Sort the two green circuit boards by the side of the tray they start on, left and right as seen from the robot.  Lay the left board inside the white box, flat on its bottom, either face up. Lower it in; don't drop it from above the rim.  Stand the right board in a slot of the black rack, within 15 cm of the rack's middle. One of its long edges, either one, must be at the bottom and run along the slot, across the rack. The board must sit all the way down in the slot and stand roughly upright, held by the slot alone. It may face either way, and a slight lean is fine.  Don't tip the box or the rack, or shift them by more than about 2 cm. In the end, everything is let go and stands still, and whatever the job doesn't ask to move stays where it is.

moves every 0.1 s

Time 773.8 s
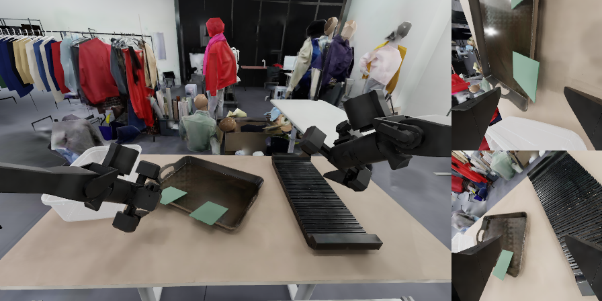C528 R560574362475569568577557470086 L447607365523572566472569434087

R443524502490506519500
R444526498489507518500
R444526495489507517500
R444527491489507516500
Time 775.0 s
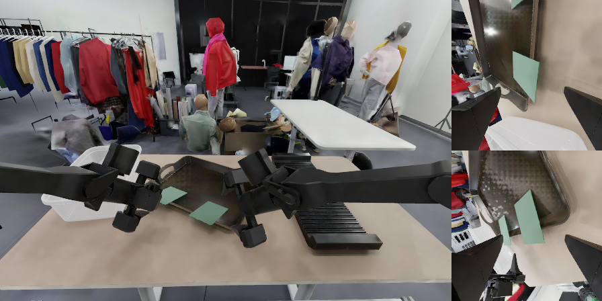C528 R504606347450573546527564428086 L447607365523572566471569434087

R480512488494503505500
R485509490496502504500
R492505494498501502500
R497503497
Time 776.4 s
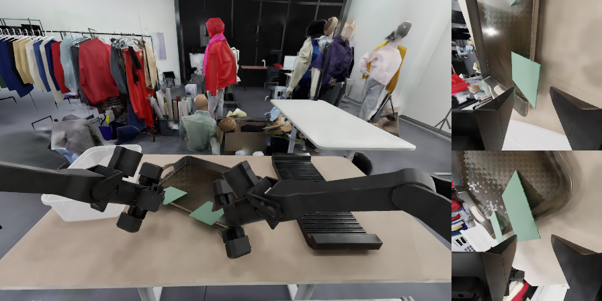C528 R496613346449574543523560424044 L448611368523572566471570434044

R492511505 L502510509
R491510505 L503510509
R491510505500500499500 L502511509500501501500
R492509504 L502509508
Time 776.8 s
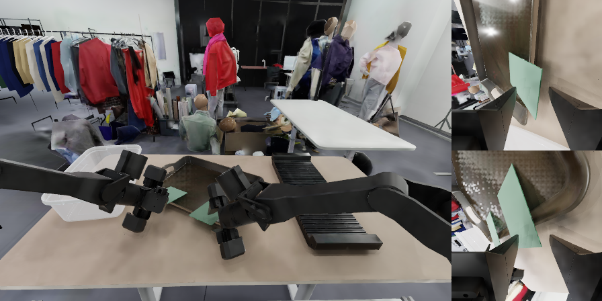C528 R493617348449575543524560424043 L449615371523572566470570435044

R493507503 L502507506
R497503502500500499487 L501503504501500500479
R499500501500500500487 L501501501500500500479
R500497501500500500481 L500499500500500500479
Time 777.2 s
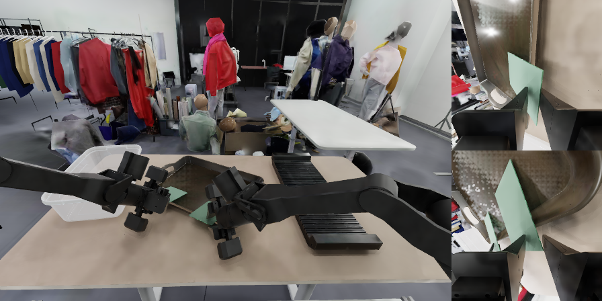C528 R492618348450575543524560423023 L449617373523571566470570435015

R500498501500500500492 L500497501
R500489505500500500487 L501492503500500500489
R501482508500500500494 L503487505
R499475513500500500491 L504483508500500500492
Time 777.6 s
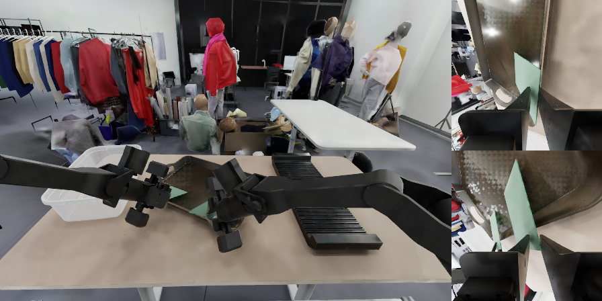C528 R492613351450575544523560424011 L450612375523571567470570436006

R498472517500500500494 L505482509500499500494
R496473520500500500492 L505483511
R495477523 L505483513
R497474513 L501469508
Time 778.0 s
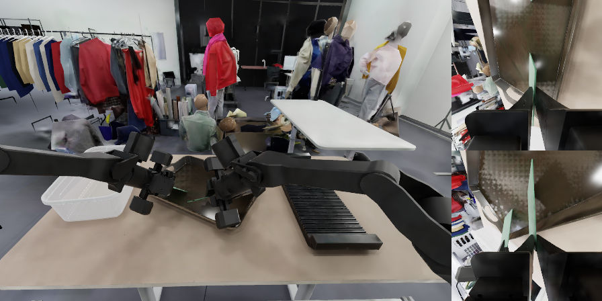C528 R490602359450575544523560424001 L452605379523571566470570435001

R501468503 L497457502
R506466499 L489451502
R511464500 L482453505
R515467501 L478455505
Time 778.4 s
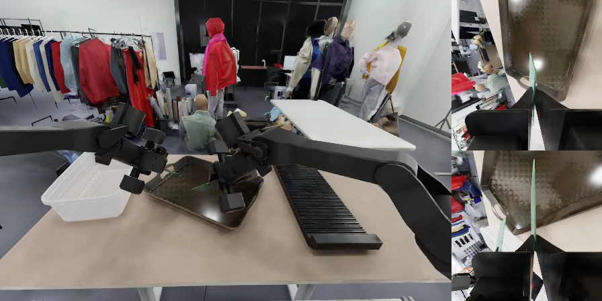C528 R493589359450575543523560423001 L447587381522571566471570435001

R517468500 L477455505
R511481500 L486471503
R505492500 L493488501
R501499500 L498498500
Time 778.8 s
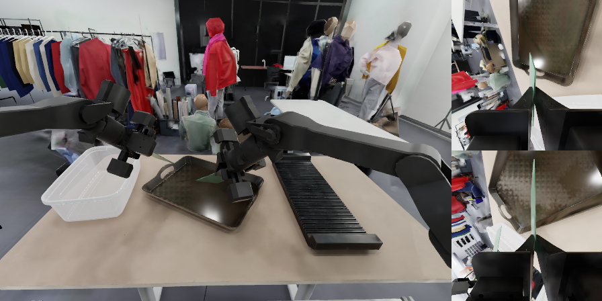C528 R497582360450575543523560423001 L442577383522571567470570435001

R501498499 L498497500
R501498500 L498496501
R500497499 L498495501
R501497500 L498495500
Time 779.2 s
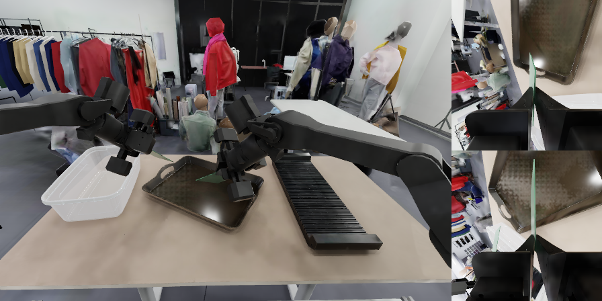C528 R497582359450575543523560423001 L441575383522571566471570435001

R501497500 L498496500
R501497500 L498496500
R501497500 L498495501
R501497499 L498496501
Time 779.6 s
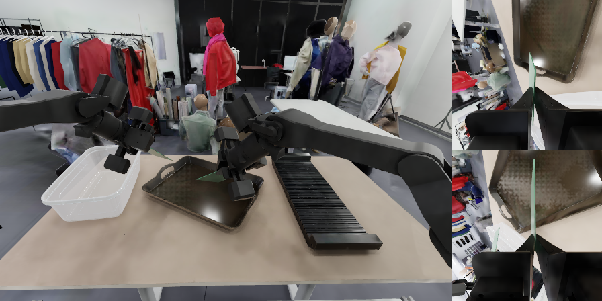C528 R498581359450575543523560423001 L441573383522571567471570435001

R501497499 L498496500
hold
hold
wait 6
L490499507500496499500
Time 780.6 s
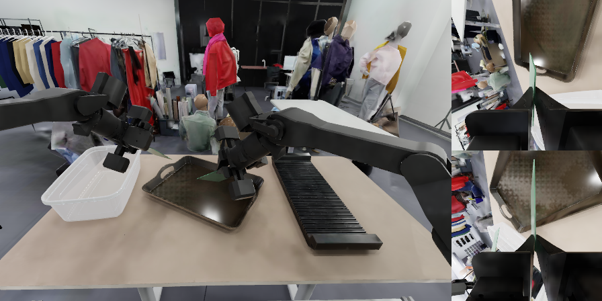C528 R498580359450575543523560423001 L440573383522571567471570435001

L462497521499486497500
L426493536500474494500
L398493540500466491500
L390494533501464491500
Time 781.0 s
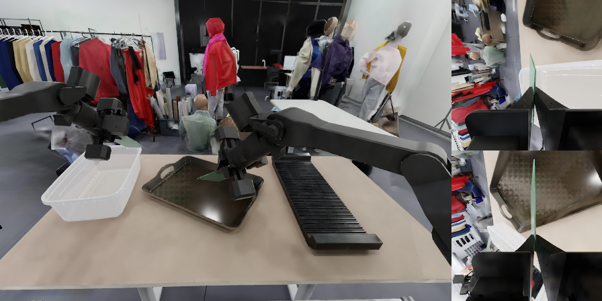C528 R498580359450575543523560423001 L408571397503570571502571430001

L402496521501469492500
L435497510501479495500
L473499504501491498500
L497500501
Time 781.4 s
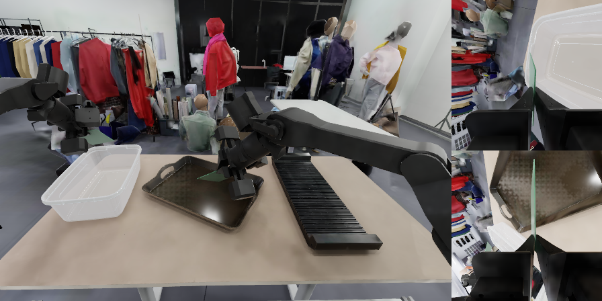C528 R498580359450575543523560423001 L385570401489570571524571434001

L502501501
hold
hold
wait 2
L501503501
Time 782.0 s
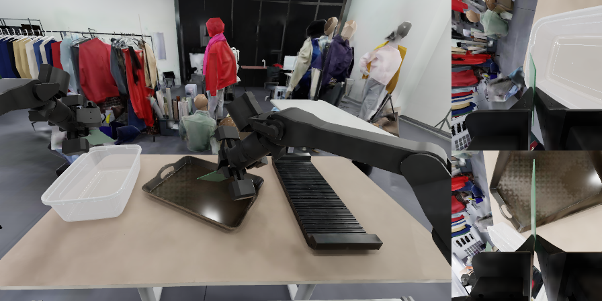C528 R498580359450575543523560423001 L386570401489570571524571434001

L500514504
L500529507
L500540507
L500547505
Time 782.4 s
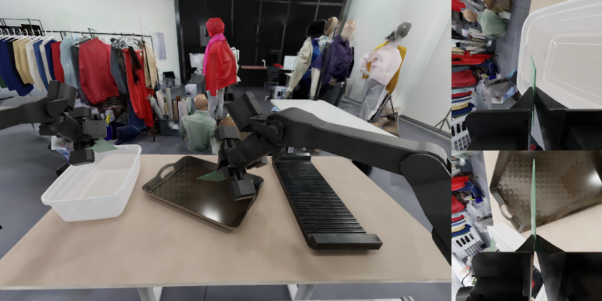C528 R498580359450575543523560423001 L386583403489570571524571434001

L500550501
L501545497
L501534495
L500521496
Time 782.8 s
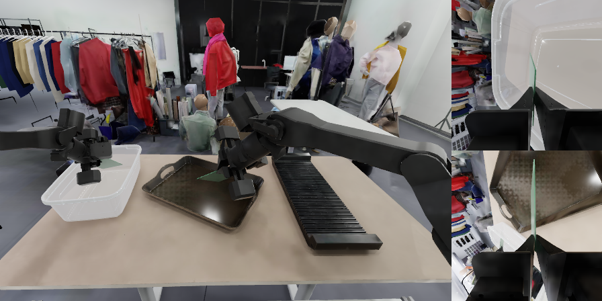C528 R498580359450575543523560423001 L386599402489570570524571433001

L500508498
hold
hold
hold
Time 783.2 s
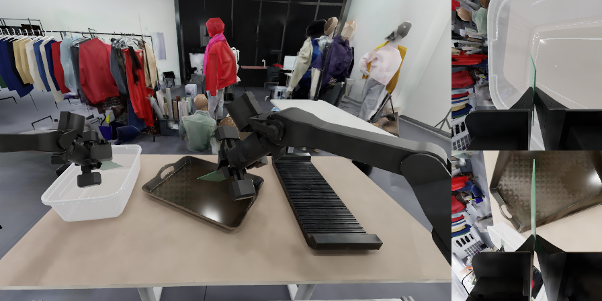C528 R498580359450575543523560423001 L386600401489570571524571434001

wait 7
R512501505499502497500
R543504515496508491500
R578506523493516486500
R598506521491519483500
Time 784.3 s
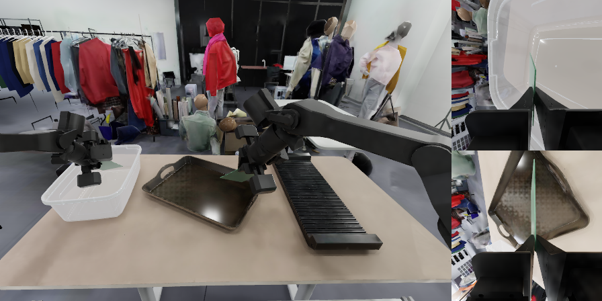C528 R519582364467584543520551416001 L386600401489570571524571434001

R593503512491518484500
R564502504493512489500
R526501500497505495500
R505500499
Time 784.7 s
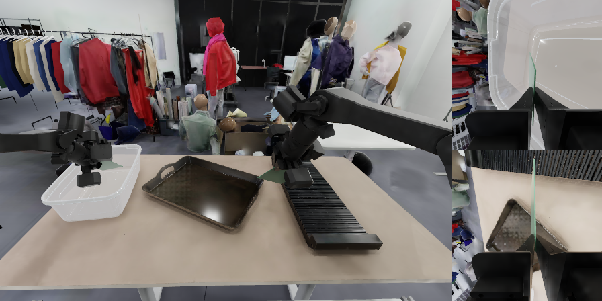C528 R541582366484590540513543410001 L386600401489570571524571434000

hold
hold
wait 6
R512505501497502497500
R543516500491507491500
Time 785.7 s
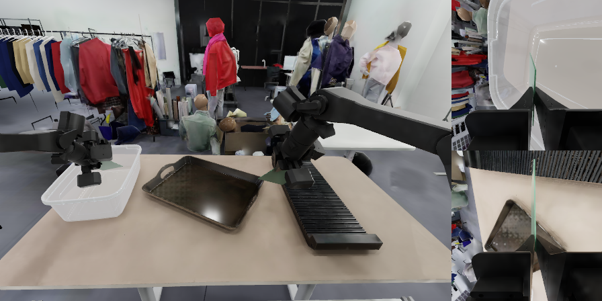C528 R544583365487592538513539409001 L386600401489570571524571434000

R576525496484513484500
R593528488479516480500
R585521482480515482500
R556511484486510489500
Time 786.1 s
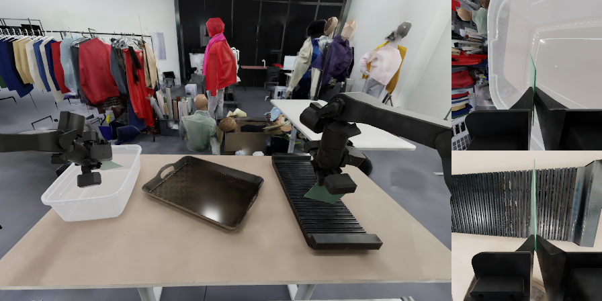C528 R577591359514598513500513401001 L386600401489570571524571434000

R523504492494504495500
R504501499
hold
hold
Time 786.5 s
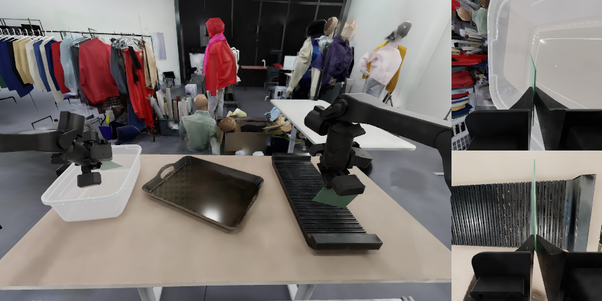C528 R580591358517598509498510401001 L386600401489570571524571434000

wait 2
R500501499
R500502498
R500504499
R500504500
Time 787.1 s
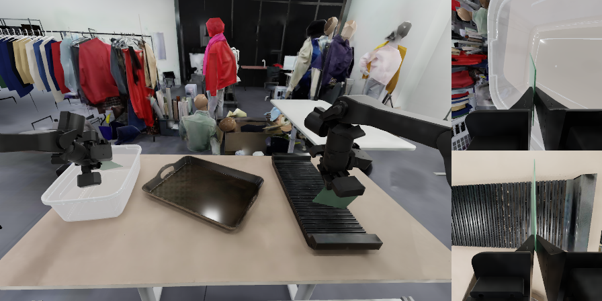C528 R580592358517598509498510401001 L386600401489570571524571434000

R500504500
R499504500
R500504500
R500504499
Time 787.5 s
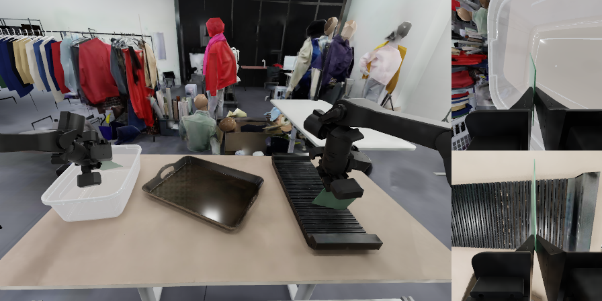C528 R580594358517598509498510401001 L386600401489570571524571434000

R500504499
R500504500
R499504500
R499504500
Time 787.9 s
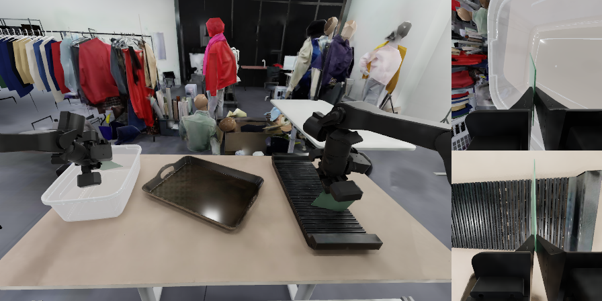C528 R580596358517598509498510400001 L386600401489570571524571434000

R499504500
R500503500
R500505500
R500505500
